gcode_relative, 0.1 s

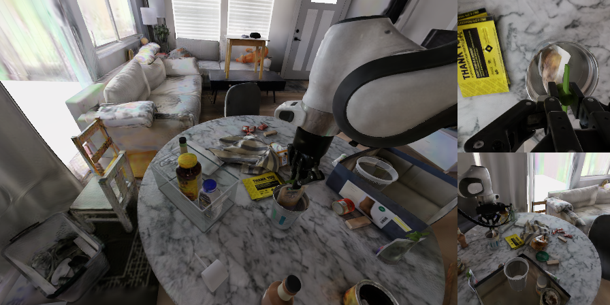R 554 37 172, -3 -1 -100, -87 50 2, 18. Camera 431 387 515, 59 -52 -62, -63 -78 5

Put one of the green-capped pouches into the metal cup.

G91 G1 X-0.6 Y0.3 Z-4.9 A0.0 B0.0 C0.0 S0.4
